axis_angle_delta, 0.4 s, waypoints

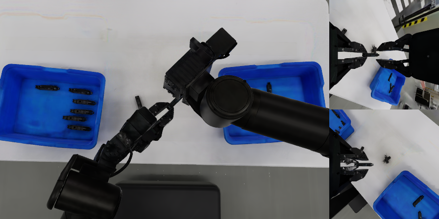R 446 -37 149, 0 0 -100, -70 -72 0, 29. L 407 2 116, 56 -54 -63, -70 -71 0, 13. Camera 300 8 851, 14 0 -99, 2 -100 0

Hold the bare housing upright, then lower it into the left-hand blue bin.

right position: 0.1 0.1 0.6; rotation: 0.26 -0.63 0.73 0.4; gripper: 3.0
left position: -0.1 5.4 0.5; rotation: -0.01 -0.02 -1.00 16.7; gripper: 0.0
